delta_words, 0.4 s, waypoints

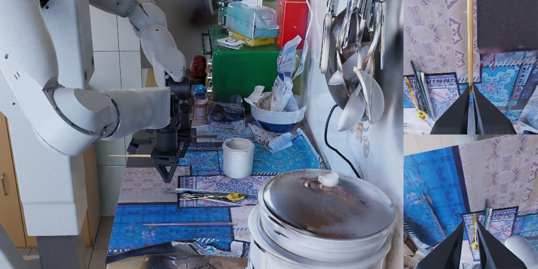R -92 730 1314, 1 100 0, 13 0 99, 24. L -63 753 1500, 1 100 0, 4 0 100, 7. Camera 809, 0 42 91, 100 0 0

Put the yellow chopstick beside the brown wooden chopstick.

R left 6 down 24 away 50 cw 2 tipleft 1 open 1 L right 30 away 110 cw 1 tipleft 1 close 7
